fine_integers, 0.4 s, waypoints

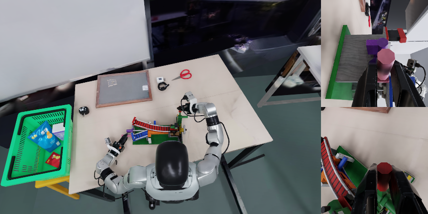R 397 -60 151, 37 68 -63, 56 -71 -44, 15. L 264 252 73, 86 -50 0, 0 -1 100, 14. Camera -153 31 1095, 51 2 -86, -1 -100 -2
39691,-6039,15143,-23048,-5589,-7651,1482,26392,25212,7283,14169,8090,8185,1379

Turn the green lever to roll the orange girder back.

39688,-6005,15171,-22997,-5651,-7623,2990,26345,25201,7330,14123,8132,8188,2936
